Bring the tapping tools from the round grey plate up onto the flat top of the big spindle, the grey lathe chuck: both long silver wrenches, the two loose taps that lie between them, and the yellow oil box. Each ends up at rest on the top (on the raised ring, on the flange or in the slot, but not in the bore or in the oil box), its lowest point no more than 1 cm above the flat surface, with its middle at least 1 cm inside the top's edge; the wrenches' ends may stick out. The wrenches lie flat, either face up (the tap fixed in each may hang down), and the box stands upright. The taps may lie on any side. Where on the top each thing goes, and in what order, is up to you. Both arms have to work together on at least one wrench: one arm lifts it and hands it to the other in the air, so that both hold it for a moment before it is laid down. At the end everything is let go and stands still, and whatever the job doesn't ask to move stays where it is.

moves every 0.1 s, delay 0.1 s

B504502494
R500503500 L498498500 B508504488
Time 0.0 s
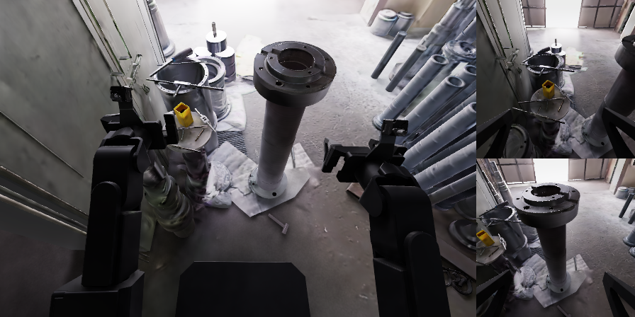C559 R561601321498537593600504500099e573609204 L448601339498536593600499503100e439612223

R500503500 L498498500 B513506484
R500502500 B516508481
R500502500 B517509480
R500502500 B518510480
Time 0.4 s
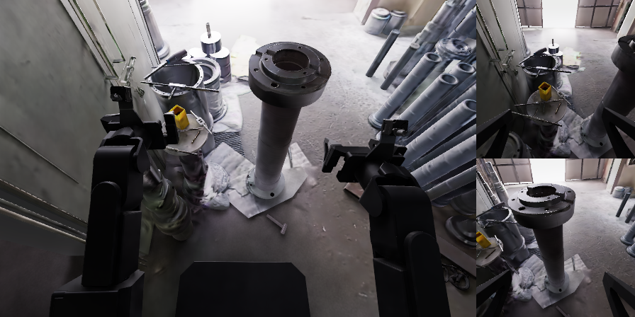C560 R560598318500537593600504498099e570607201 L447598338500536593600499501100e436610222

B517510480
B517510480
B517510480
B518510480
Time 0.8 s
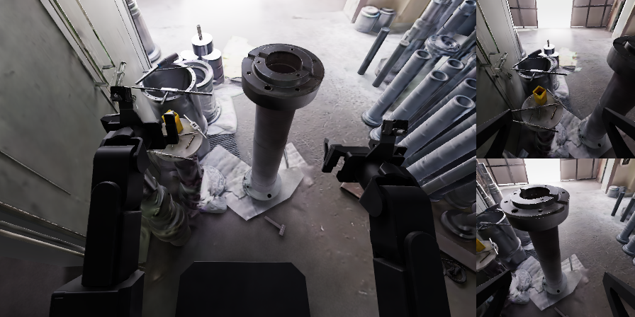C559 R566596323500537593600504499099e576605206 L453597343499536593600499501100e442608227

B518509480
B518509480
B518509480
B517510480
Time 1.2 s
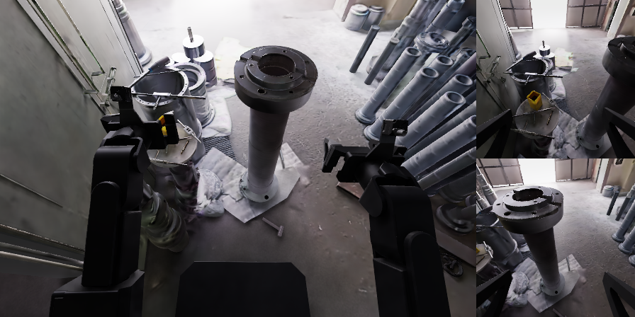C561 R562597318498537593600504500099e574606201 L449597336498536593600499503100e440608220

B517510480
B517510480
B517510480
B517509480
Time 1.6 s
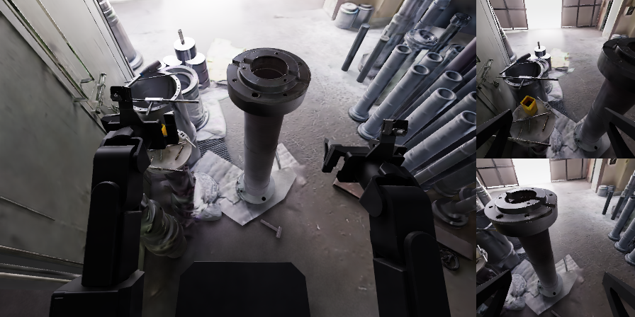C560 R560598319499537593600504500099e572607202 L447598338498536593600499502100e438610221

B517509480
B517509480
B517510480
B517510480
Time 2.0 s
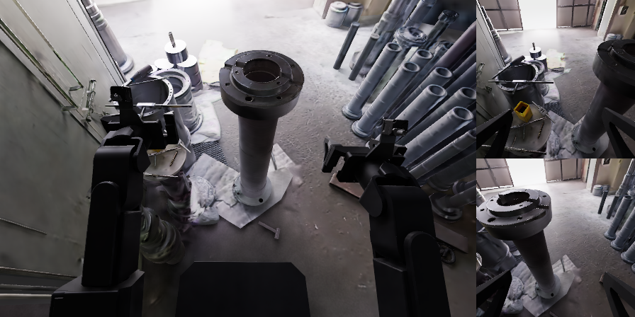C560 R562599315500537593600504499099e573608198 L450599335499536593600499501100e439611218

B518510479
B518510479
B518510480
B517510480
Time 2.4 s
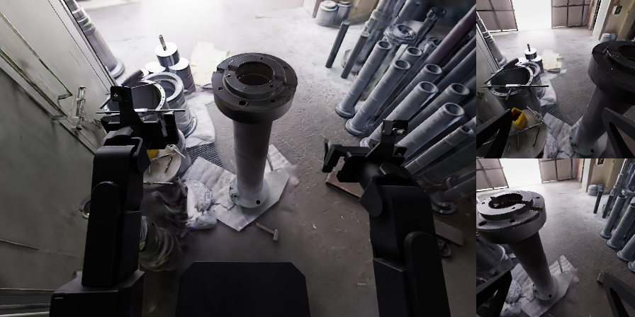C560 R560594314500537593600504498099e570603197 L447594335500536593600499501100e437606218

B517510480
B517509480
B517509480
B517509480
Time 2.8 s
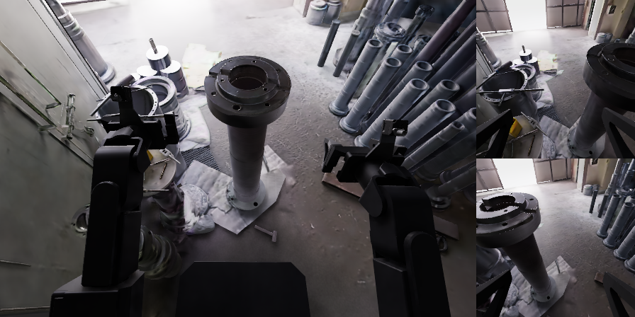C560 R562597319499537593600504499099e573606202 L449597339499536593600499502100e439609222

B517510480
B517510480
B517510480
B517510480
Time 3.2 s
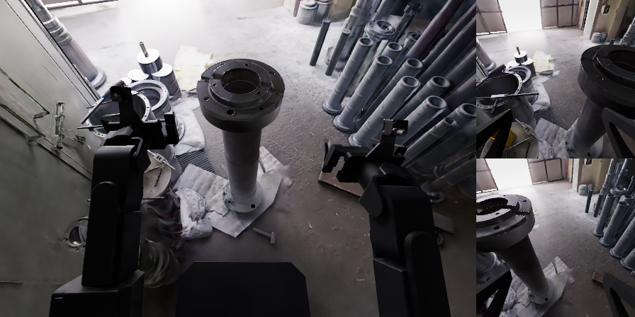C560 R565597313501537593600504497099e574605196 L453597335501536593600499500100e441608219

B517510480
B517510480
B517510480
B517509480
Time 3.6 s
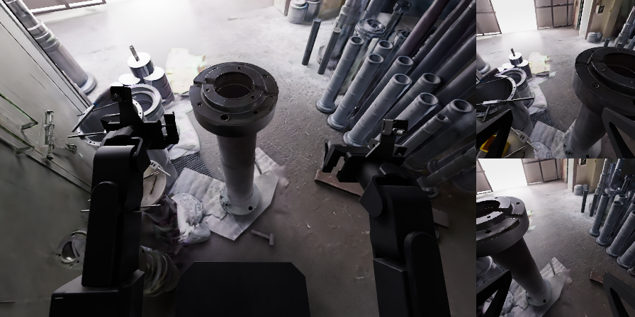C560 R563598318500537593600504499099e573607201 L450598338499536593600499501100e440610222

B517509480
B517509480
B517510480
B517510480
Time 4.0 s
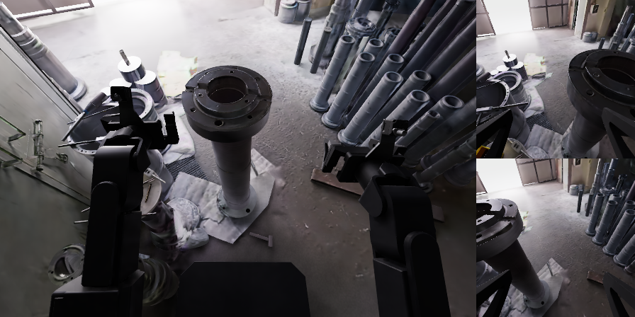C560 R559597320499537593600504499099e571605203 L446597339499536593600499502100e437608223

B517510480
B517510480
B517510480
B517510479
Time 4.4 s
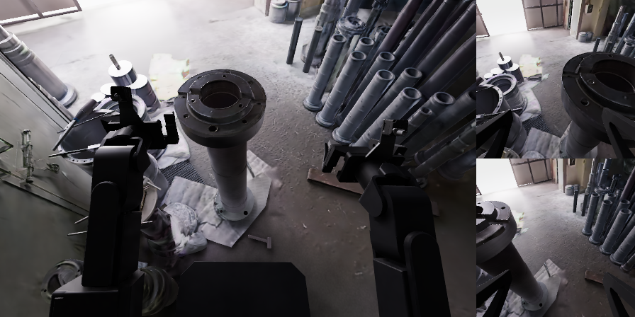C559 R562595319500537593600504498099e572604202 L450596340500536593600499501100e438607224

B517510480
B517510480
B517509480
B517509480
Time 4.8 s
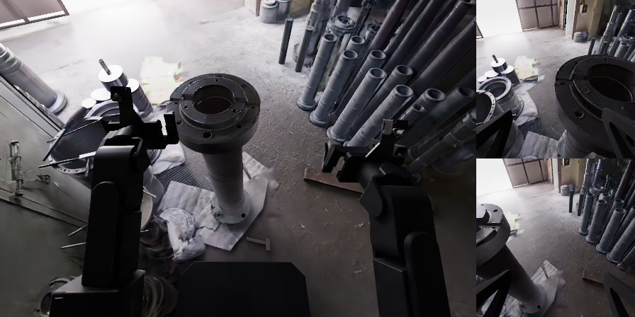C560 R563597318499537593600504500099e575606201 L450597337498536593600499502100e441608220

B513507485
B508505491
B504503496
hold
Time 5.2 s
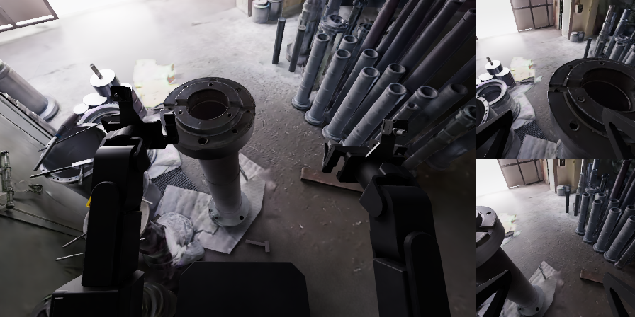C560 R561595317499537593600504500099e573604200 L448595336498536593600499502100e439607219

hold
hold
L490507498497501500500
L479513495495501500500
L466517494493500501493
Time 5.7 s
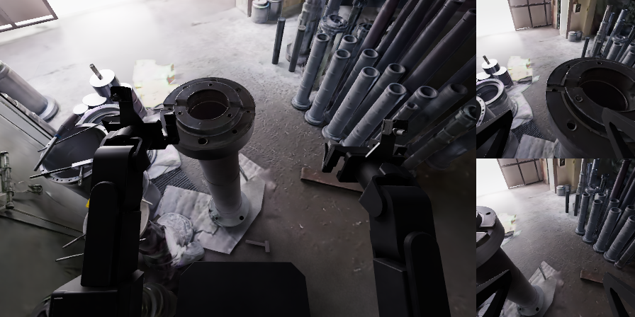C560 R561595317499537593600504500099e573604200 L447596336501537593600497500100e437606218

L461524491491500502493
L463526491491501502493
L465527490491501501500
L464527490490500502494
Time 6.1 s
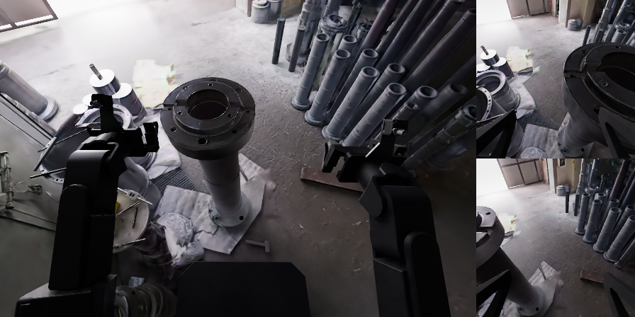C560 R561595317499537593600504500099e573604200 L435604333503547588600497498090e427603216

L465527490490500502500
L466527490491500501500
L466528489491500501500
L466530488490501502500
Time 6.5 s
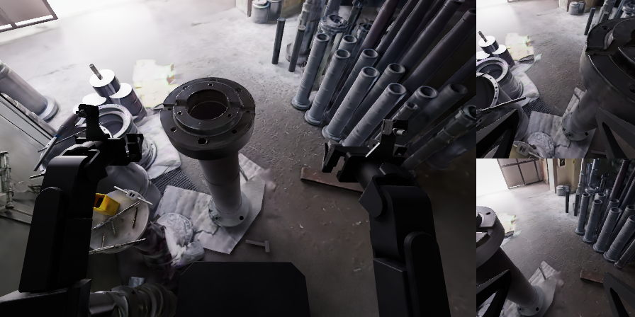C560 R561595317499537593600504500099e573604200 L426612330504555583600497497086e420600213

L466530488490501502500
L466530488490500502500
L468530487491500501500
L470531486491501501500
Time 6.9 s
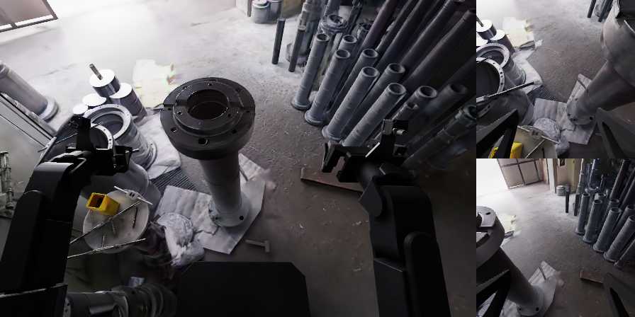C560 R561595317499537593600504500099e573604200 L415623326506565576600498494086e411596212

L468532486490500502500
L469531486490500501500
L471531486491500501500
L470531486491500502500
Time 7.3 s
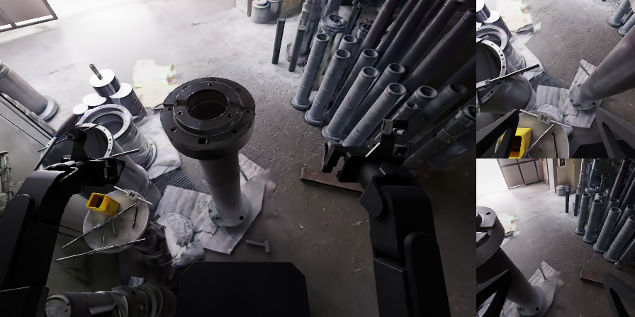C560 R561595317499537593600504500099e573604200 L405634322507573568600498492086e406592211

L472533485490501501500
L473533486491501501500
L473533486491501502500
L483522490493500501500
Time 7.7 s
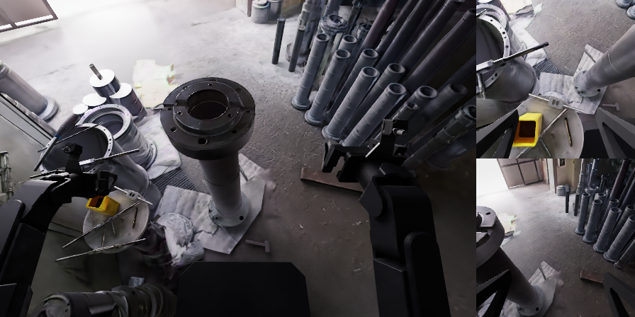C560 R561595317499537593600504500099e573604200 L396647315507581559600498490086e401589212

L483520493494500501500
L481523493494502502500
L474529489491501503500
L477523490492500502500
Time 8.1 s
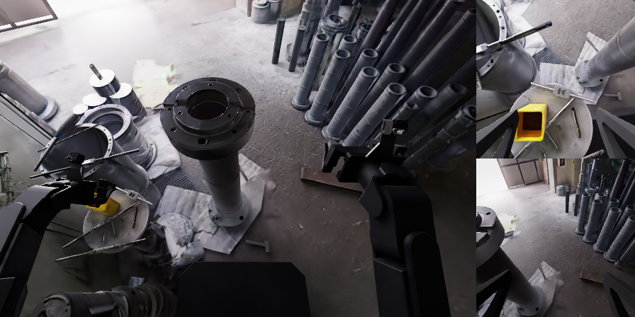C560 R561595317499537593600504500099e573604200 L391656312507585552599498489086e399588215

L483518493494500501500
L485516494495501502500
L484515493495501502500
L485512494496500502500
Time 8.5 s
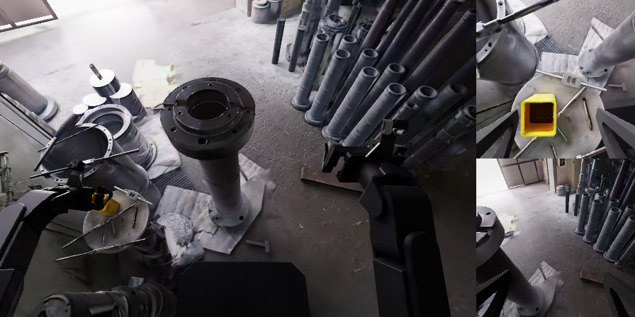C560 R561595317499537593600504500099e573604200 L387663309508588546599498488086e397586219

L487509496497500502500
L490507497
L490506498498501501500
L489505497497501501500
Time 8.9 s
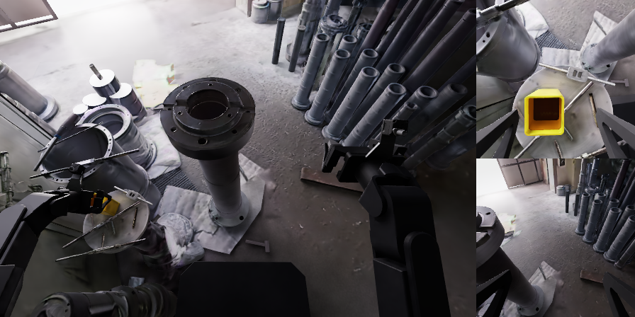C560 R561595317499537593600504500099e573604200 L385666308507589544599498488086e396586221

L489505498497500502500
L489505498498500502500
L492503498
L493501498
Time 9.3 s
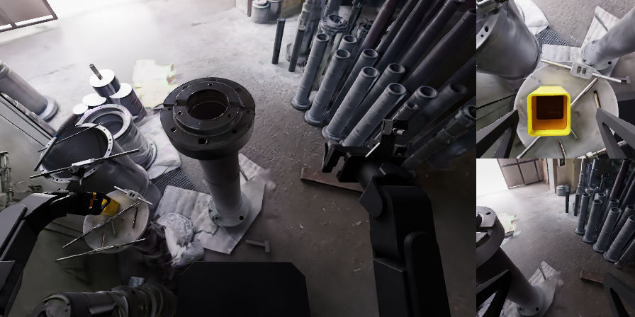C560 R561595317499537593600504500099e573604200 L383668308507590542599498487086e395585223

L494499500
L494499500
L494498500
L494498500
L496498501
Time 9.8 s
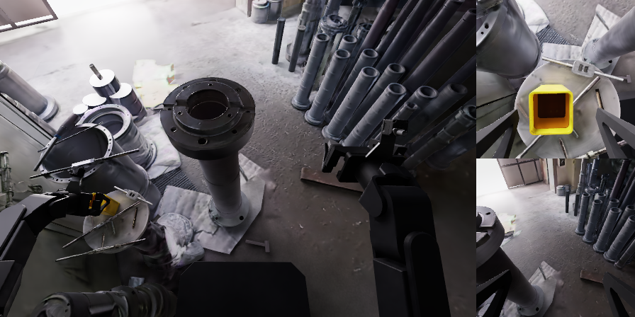C560 R561595317499537593600504500099e573604200 L382668307507591542599499487086e395585223

hold
hold
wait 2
L499508500
L499515500
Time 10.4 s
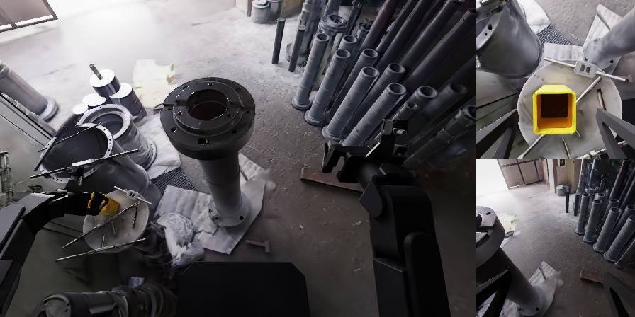C560 R561595317499537593600504500099e573604200 L381669308506591542599500486086e395585224

L500517499
L502516498
L504514498
L505512499
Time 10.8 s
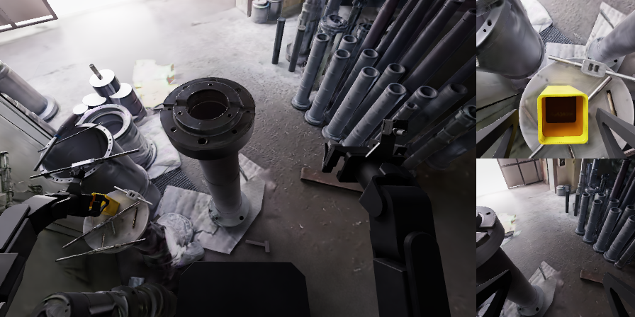C560 R561595317499537593600504500099e573604200 L379673308505591542599501487086e395584227

L505511499499499499500
L505511500
L507512500
L509511500
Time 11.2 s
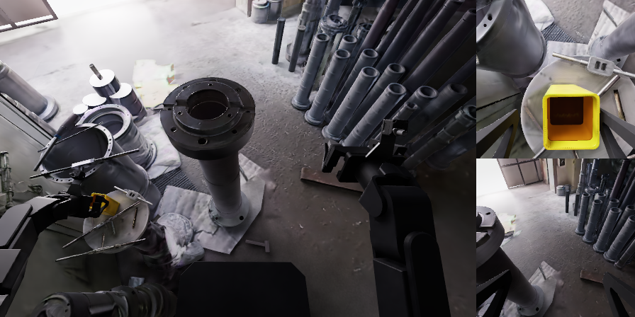C560 R561595317499537593600504500099e573604200 L377676308504591541599502487086e395584230

L510509500
L511507500
L512505501
L513505501
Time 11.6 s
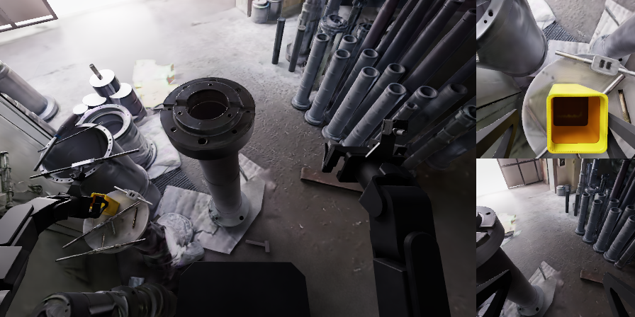C560 R561595317499537593600504500099e573604200 L377676307503591541599502488086e395584231

L512505501
L513505501
L510504501
L505501501
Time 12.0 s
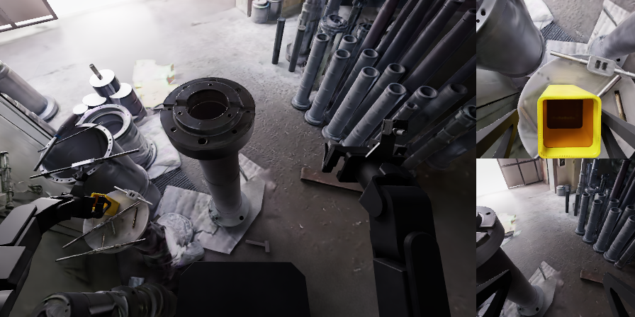C560 R561595317499537593600504500099e573604200 L380678308505591541599500488086e396585231

hold
hold
hold
L500500499500499500460
L500500499500499500460
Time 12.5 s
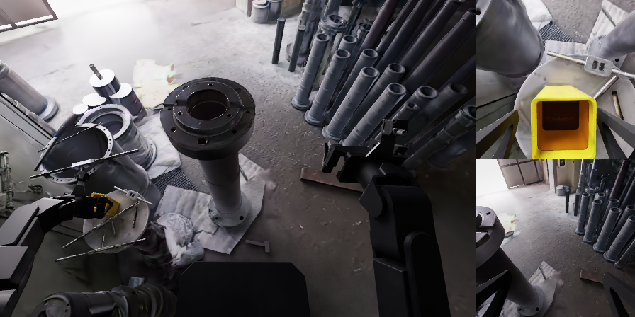C560 R561595317499537593600504500099e573604200 L380678308505591541599500488072e396585231

L501500500500500500460
L501500501500500500460
L501500501500500500460
L500500500500500500460
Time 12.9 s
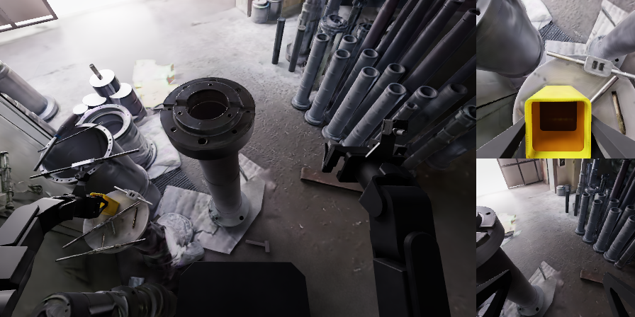C560 R561595317499537593600504500099e573604200 L380678308505591541599500488050e396585231

L501500500500500500460
L499497502
L497494506
L496490506
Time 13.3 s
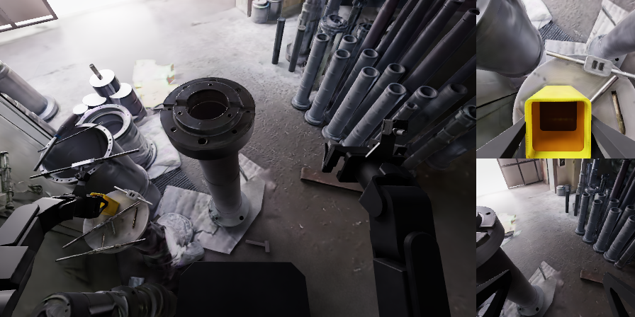C560 R561595317499537593600504500099e573604200 L380678308505591540599500487050e396585231

L495487505
L494474506
L494463505
L497450505
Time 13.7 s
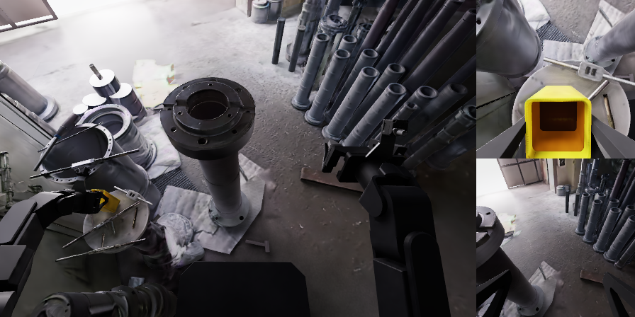C560 R561595317499537593600504500099e573604200 L383672309507592539599497488050e396585228

L495437507503500502490
L501429520505499503490
L509430526505499504490
L525438530505499502490
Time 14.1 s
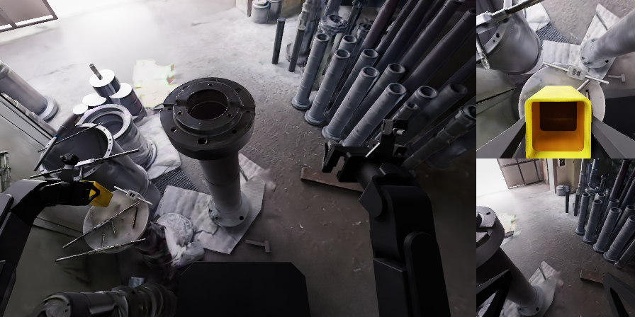C560 R561595317499537593600504500099e573604200 L384654311505593537600498491050e395585221

L532444532505498501490
L540451532505498499490
L543449536505498499490
L539446536505498501490
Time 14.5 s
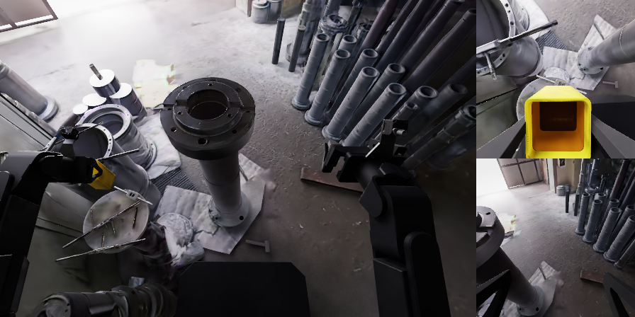C560 R561595317499537593600504500099e573604200 L397633321502593538600498498050e400589224

L538447535505499501490
L540450533504499500490
L539451532503498501490e504497539
L540450532504498501490e501491542
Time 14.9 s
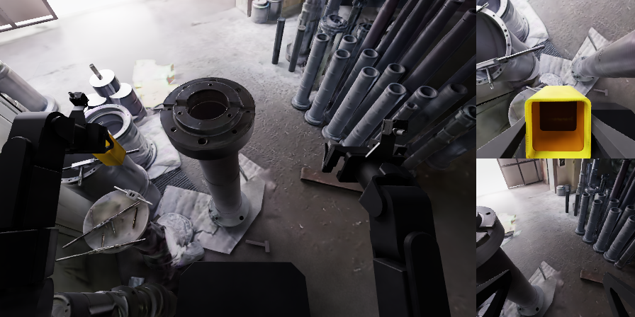C560 R561595317499537593600504500099e573604200 L409618331500592538600499503050e405592235

L538450530503500502490
L535450530503498501490
L536451531503498502490e458437557
L522459524502501508490
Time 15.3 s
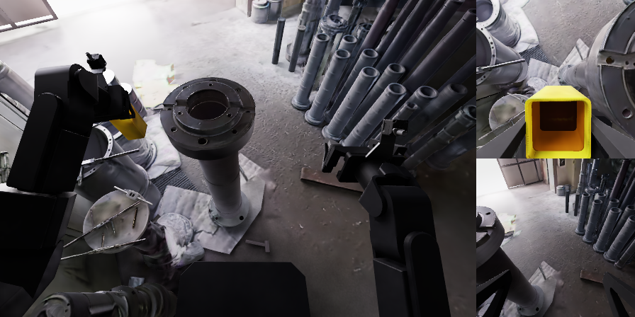C560 R562595317499537593600504500099e573604200 L432600343502592538599494508050e403582256

L514465523502499507490
L523479520500498502490e496461540
L523485520500499503490
L518488521500497503490
